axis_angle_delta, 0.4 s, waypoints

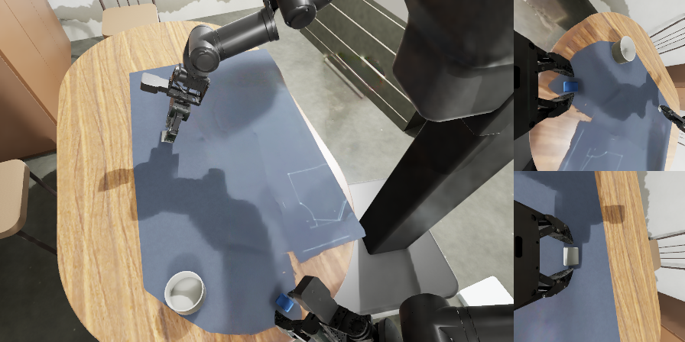R 574 -314 14, 49 -3 -87, -6 -100 0, 65. L 298 276 15, 40 -47 -79, -76 -65 0, 44. Camera 390 397 749, -10 -57 -82, -99 17 1

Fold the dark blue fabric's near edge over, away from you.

right position: -0.1 0.2 0.0; rotation: -0.39 0.83 0.41 0.5; gripper: 6.6
left position: 0.2 0.0 0.2; rotation: -0.01 -0.24 -0.97 0.3; gripper: 4.5
